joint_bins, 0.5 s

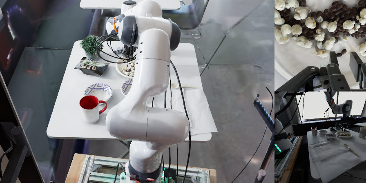R joints 1 51 15 -79 -15 129 -40, 715 161 56, 1 1 -100, -88 47 0, 22. Camera -565 -30 1063, 71 8 -70, 13 -99 1

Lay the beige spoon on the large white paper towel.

126 111 114 104 144 138 182 66
